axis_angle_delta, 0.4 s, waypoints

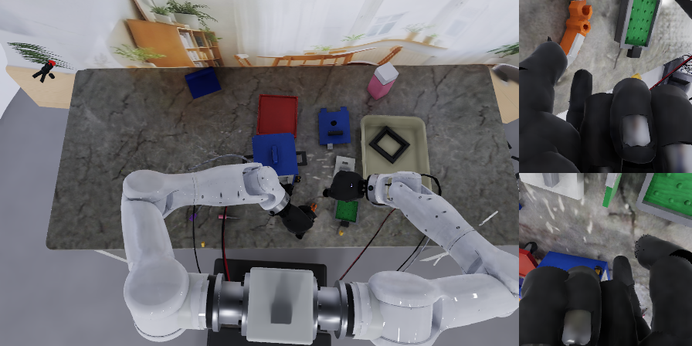R 353 -193 84, -15 15 -98, -54 -84 -4, 15, tips -5 -132 208, 1 -147 195, -25 -123 111, 3 -113 108, 6 -116 93. L 280 -86 60, 28 -10 -96, -68 -72 -12, 18, tips 20 141 195, 29 163 185, -4 137 98, 19 125 96, 23 129 78. Camera -14 32 1277, 34 2 -94, 4 -100 0

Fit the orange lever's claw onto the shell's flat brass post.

right position: 0.0 0.0 0.0; rotation: -0.35 0.63 0.69 0.1; gripper: 1.8; thumb: 0.1 -0.1 0.0; index: 0.0 0.1 -0.1
left position: -0.7 -0.7 -0.8; rotation: 0.11 -0.33 -0.94 3.6; gripper: 2.1; middle: 0.0 0.0 0.0
